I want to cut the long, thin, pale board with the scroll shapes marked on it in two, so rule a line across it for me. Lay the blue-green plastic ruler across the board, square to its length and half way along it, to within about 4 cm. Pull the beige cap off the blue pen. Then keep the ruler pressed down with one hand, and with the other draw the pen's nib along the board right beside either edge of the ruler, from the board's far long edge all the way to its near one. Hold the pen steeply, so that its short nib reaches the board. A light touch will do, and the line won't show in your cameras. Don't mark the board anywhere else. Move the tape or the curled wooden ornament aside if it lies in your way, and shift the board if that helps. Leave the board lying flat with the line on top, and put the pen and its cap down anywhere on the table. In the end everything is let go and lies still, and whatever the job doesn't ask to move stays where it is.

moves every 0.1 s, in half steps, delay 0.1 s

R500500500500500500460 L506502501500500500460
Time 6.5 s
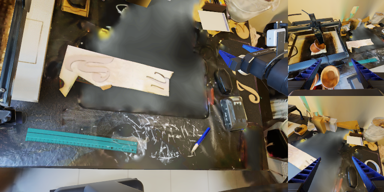C564 R624627337472561574593499536104e663597227 L445598269522558578597497476103e459555156

R500500500500500500460 L510504502500500500460
R500500500500500500460 L520510504500500500460
R500500500500500500460 L525514507500500500460
R500500500500500500460 L528514505500500500468
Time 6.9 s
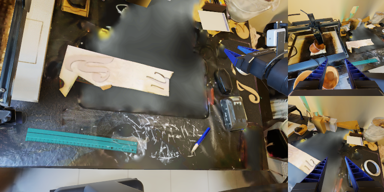C564 R624627337472561574593499536050e663597227 L447599270521558578597497476050e460555156

R500500500500500500460 L524512504500500498484
R500500500500500500475 L516508503498500498469
R500500500500500500493 L508504501498500500473
L504502501500502500487e500508500
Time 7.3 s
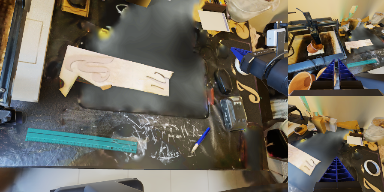C564 R624627337472561574593499536000e663597227 L451601271521558578597496476006e460554155

Le500510500
R502502500 L498498500
L496498499
R504506499 L492492500
